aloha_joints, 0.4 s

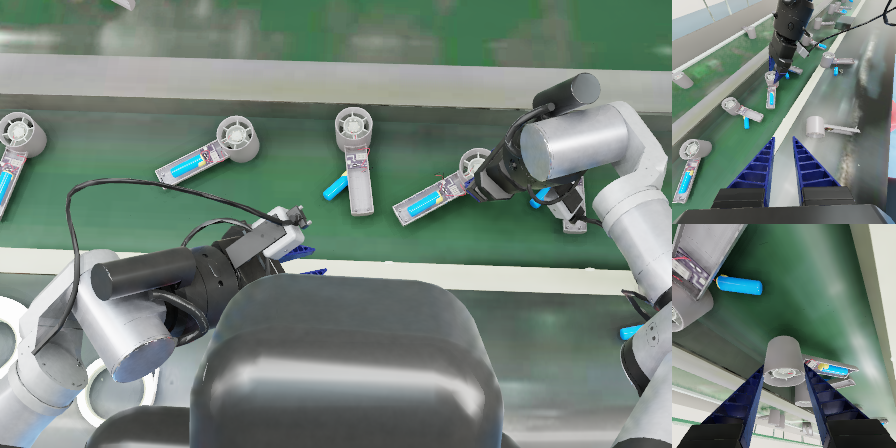R joints -54 -42 45 -61 -69 57 56, 519 -210 46, 26 18 -95, -80 60 -10, 55. L joints -9 36 -23 -137 43 64 100, 324 18 187, 43 -68 -59, -84 -53 0, 28. Camera 7 -23 1143, 36 2 -93, 5 -100 0
[-0.152, 0.628, -0.394, -2.387, 0.748, 1.116, 1.737, 0.27, -0.944, -0.740, 0.790, -1.059, -1.200, 0.992, 0.981, 0.53]

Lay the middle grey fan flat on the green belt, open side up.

[-0.152, 0.630, -0.393, -2.386, 0.751, 1.117, 1.737, 0.28, -0.923, -0.686, 0.754, -0.988, -1.166, 0.972, 0.929, 0.74]
